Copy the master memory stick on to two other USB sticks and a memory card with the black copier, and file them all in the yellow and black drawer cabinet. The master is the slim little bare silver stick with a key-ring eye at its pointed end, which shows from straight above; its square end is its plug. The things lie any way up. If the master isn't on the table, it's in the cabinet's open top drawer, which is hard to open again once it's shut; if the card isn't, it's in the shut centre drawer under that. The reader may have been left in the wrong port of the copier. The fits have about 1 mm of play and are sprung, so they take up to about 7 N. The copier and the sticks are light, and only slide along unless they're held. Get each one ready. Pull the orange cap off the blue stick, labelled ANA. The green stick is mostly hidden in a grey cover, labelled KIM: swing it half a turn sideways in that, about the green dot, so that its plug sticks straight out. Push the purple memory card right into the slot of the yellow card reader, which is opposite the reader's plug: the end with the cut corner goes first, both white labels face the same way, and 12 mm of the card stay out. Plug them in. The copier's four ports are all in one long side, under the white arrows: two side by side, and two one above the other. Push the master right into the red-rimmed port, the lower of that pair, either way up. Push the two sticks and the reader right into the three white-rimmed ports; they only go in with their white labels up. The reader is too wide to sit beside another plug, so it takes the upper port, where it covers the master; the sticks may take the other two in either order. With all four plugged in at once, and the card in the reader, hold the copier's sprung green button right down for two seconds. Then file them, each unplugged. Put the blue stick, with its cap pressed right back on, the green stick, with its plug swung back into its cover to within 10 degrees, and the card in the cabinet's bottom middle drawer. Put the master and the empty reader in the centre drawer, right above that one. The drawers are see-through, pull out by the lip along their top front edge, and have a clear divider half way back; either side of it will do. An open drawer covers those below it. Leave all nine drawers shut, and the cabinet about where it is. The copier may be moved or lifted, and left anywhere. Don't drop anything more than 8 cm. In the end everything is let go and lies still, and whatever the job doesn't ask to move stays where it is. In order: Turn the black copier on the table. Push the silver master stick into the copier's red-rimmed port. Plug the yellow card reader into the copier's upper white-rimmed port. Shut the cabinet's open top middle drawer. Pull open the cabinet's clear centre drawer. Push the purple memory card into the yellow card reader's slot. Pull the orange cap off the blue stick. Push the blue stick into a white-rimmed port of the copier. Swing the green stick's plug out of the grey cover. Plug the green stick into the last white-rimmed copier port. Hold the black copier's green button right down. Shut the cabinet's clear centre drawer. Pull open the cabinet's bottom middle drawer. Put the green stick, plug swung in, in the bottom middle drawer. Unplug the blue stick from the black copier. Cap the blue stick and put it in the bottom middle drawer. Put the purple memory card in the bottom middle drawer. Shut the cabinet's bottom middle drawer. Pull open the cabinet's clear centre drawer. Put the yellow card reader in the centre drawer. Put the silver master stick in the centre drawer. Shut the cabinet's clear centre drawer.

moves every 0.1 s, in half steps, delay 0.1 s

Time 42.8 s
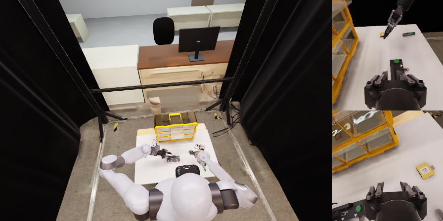C551 R556834384485587548592529476050e626776279 L509833373576565505508499400026e402730314

R524498510489536500500 L502502496
R525502508489538500505
R527502509487538499505
R525502508487538499506
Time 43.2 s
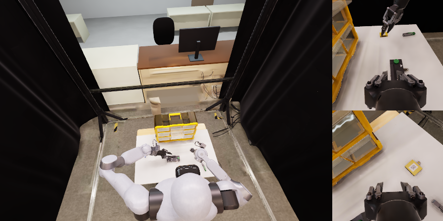C551 R561834385499591542583524450055e619780283 L509833373576565505508498400026e402730314

R526500511489538500500
R526502511489538500505e474508537
R528504511489538500500e511480561
R527506509487538499500
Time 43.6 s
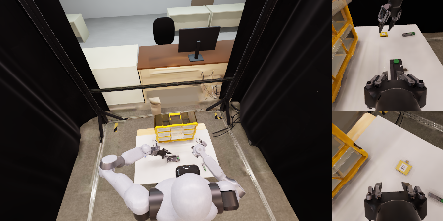C551 R566835386509594533565520427060e616779293 L509833373576565505508498400026e402730314

R533506509487536495500
R538504513490534494500
R531506509492528494500
R526506506493522497500e517448553
